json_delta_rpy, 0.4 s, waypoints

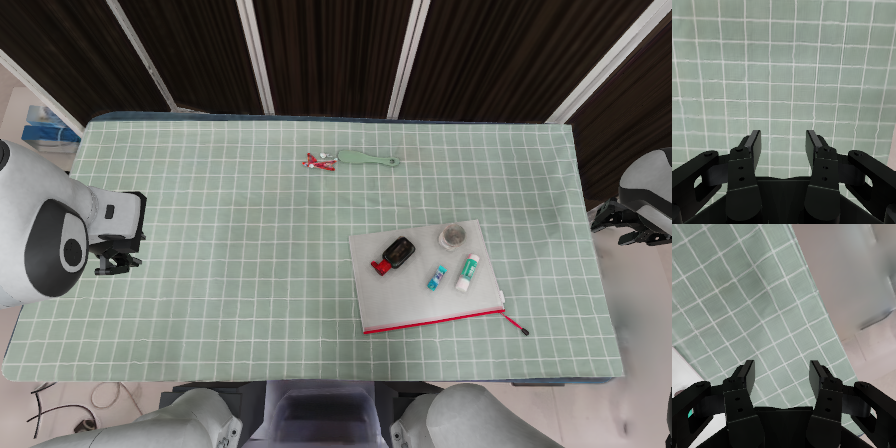R 401 -600 181, 1 0 -100, -45 -89 0, 50. L 327 350 214, 0 0 -100, -100 -6 0, 41. Camera 155 -19 878, 33 -1 -94, 3 -100 2

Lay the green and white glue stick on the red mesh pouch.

{"right": {"position": {"x": 1.6, "y": -3.9, "z": 2.5}, "rotation": {"roll": 0.2, "pitch": 0.7, "yaw": 0.2}, "grip": 0.59}, "left": {"position": {"x": 0.1, "y": -0.2, "z": -0.1}, "rotation": {"roll": 0.1, "pitch": 0.0, "yaw": 0.3}}}
